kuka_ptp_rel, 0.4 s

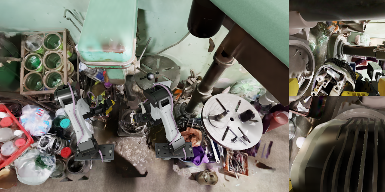R joints 28 134 26 51 -20 18, 250 -25 241, 30 55 -78, 34 -83 -45, 66. L joints 17 138 35 38 65 -23, 316 162 291, 45 -81 -38, 10 -38 92, 82. Camera -124 -40 1289, 46 -2 -89, -3 -100 1

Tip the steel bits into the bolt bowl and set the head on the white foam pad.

R: PTP_REL {A1 5.12, A2 0.00, A3 5.04, A4 -7.54, A5 11.73, A6 -11.59}
R: GRIP(24.2)
L: PTP_REL {A1 0.86, A2 -0.90, A3 0.45, A4 0.99, A5 1.72, A6 -1.09}
L: GRIP(82.5)
